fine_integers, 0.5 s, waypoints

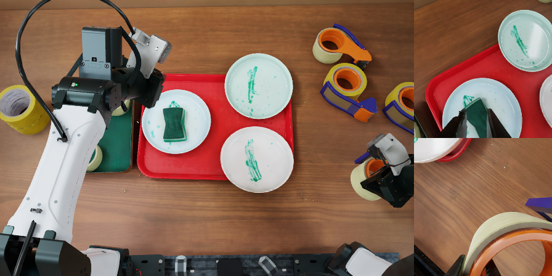R 183 -302 143, 15 42 -90, 58 -77 -27, 16. L 389 147 242, 54 -41 -74, -56 -83 6, 16. Camera 27 36 890, 33 1 -94, 0 -100 -2
18282,-30243,14309,-26235,-8029,-3807,1586,38905,14674,24231,25973,-7582,9796,1629

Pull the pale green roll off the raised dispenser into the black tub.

23244,-25710,19647,-24856,-5041,-3109,0,38727,13152,24535,22607,-10194,11671,1604
